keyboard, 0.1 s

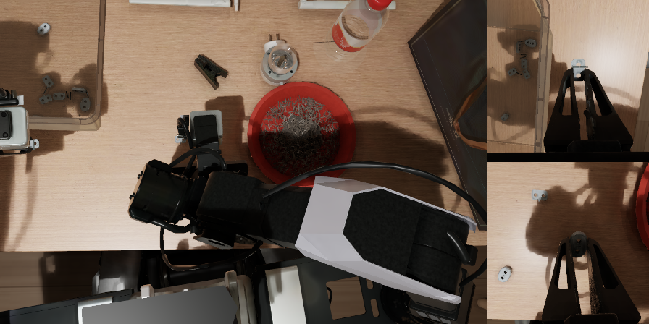R 9 775 87, -3 90 44, 100 -1 7, 13. L -221 663 96, 50 86 6, 10 2 -100, 8. Camera 850, 8 99 11, 100 -8 0

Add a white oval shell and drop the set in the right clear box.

R> a7 r7 w4 i2 q4 x4 L> w5 x5
